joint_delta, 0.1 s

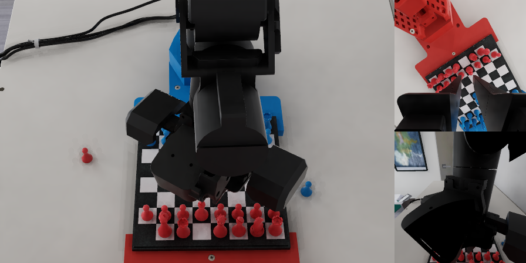R joints 1 82 44 -44 4 35, 248 -8 84, 15 -7 -99, -56 -83 -3, 18. Camera 582 -33 659, -58 2 -81, 3 100 0

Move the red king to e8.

R441481483535477269499
